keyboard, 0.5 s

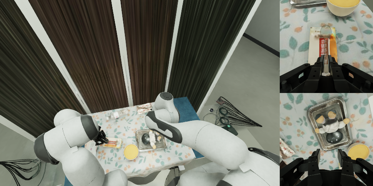R 67 840 458, -17 98 4, -24 0 -97, 38. L -311 1040 416, 61 79 -10, -13 -2 -99, 10. Camera 1092, -2 74 67, 100 3 0

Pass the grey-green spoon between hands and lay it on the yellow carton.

R> x1 L> a3 r16 w1 z24
